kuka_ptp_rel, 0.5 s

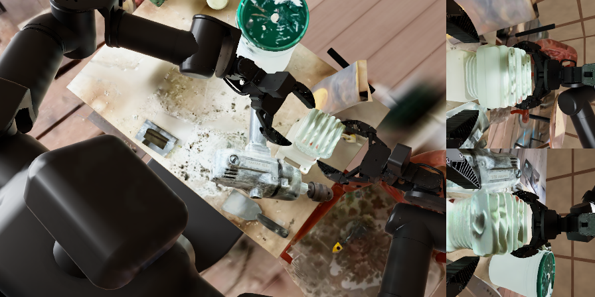R joints -38 -56 52 -71 -40 -17 79, 421 -210 182, -10 90 -43, 99 11 0, 105. L joints -61 31 -84 -97 50 20 -19, 416 -149 180, 7 -87 -49, -100 -9 0, 105. Camera 160 -88 1017, 10 8 -99, 62 -78 0

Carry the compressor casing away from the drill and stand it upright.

R: PTP_REL {A1 -0.50, A2 0.38, A3 -0.14, A4 1.31, A5 0.65, A6 -0.65, A7 0.58}
R: GRIP(104.8)
L: PTP_REL {A1 0.67, A2 -0.52, A3 -0.12, A4 0.01, A5 -0.21, A6 -0.20, A7 1.72}
